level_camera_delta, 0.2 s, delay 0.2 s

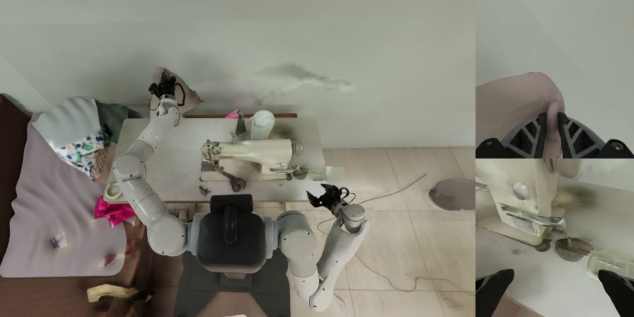R 363 1117 435, -37 57 74, 90 1 44, 82. L -352 844 928, -17 -12 98, 66 -75 2, 9. Camera 1246, -1 88 48, 100 1 0

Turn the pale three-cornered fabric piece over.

L499502500500500500491
